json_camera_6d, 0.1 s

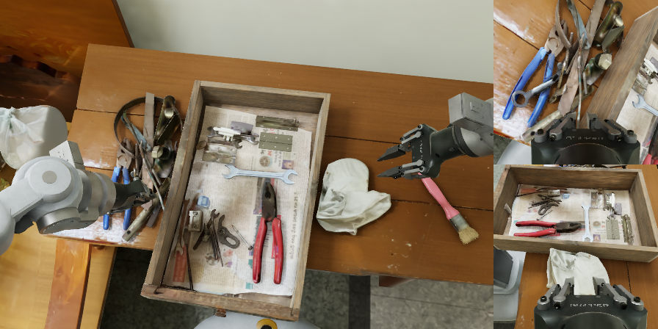R 253 5 831, -50 27 82, 10 -92 37, 30. L -201 69 923, 30 9 95, 86 -46 -22, 17. Camera 951, 0 -36 -93
{"right": {"position": [0.253, 0.005, 0.831], "rotation": [-0.858, -0.269, -0.437, 0.102, -0.924, 0.368], "gripper": 0.030}, "left": {"position": [-0.201, 0.069, 0.923], "rotation": [-0.417, -0.883, 0.216, 0.860, -0.460, -0.221], "gripper": 0.017}}

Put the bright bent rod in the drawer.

{"right": {"position": [0.253, 0.005, 0.831], "rotation": [-0.858, -0.270, -0.437, 0.104, -0.924, 0.368], "gripper": 0.030}, "left": {"position": [-0.196, 0.074, 0.947], "rotation": [-0.425, -0.877, 0.226, 0.857, -0.470, -0.212], "gripper": 0.017}}
